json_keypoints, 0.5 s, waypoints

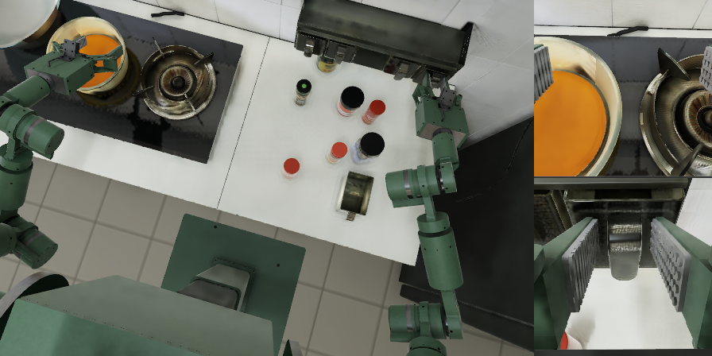R 752 -390 249, 82 -1 -58, -1 -100 0, 34. L 619 416 258, 76 -1 -65, 1 -100 3, 85. Base. Camera 275 -100 1135, 15 4 -99, 27 -96 0
{"right": {"points": [654.0, -388.5, 318.4, 752.3, -362.5, 249.3, 751.8, -416.5, 249.3]}, "left": {"points": [528.0, 416.8, 335.8, 619.5, 362.9, 259.0, 618.7, 468.1, 256.3]}, "base": [0.0, 0.0, 0.000]}

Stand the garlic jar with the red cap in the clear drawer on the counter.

{"right": {"points": [632.4, -386.2, 321.5, 730.3, -356.1, 251.8, 729.8, -418.2, 251.9]}, "left": {"points": [527.9, 417.0, 335.8, 619.4, 363.1, 259.1, 618.6, 468.3, 256.4]}, "base": [0.1, 0.0, 0.000]}
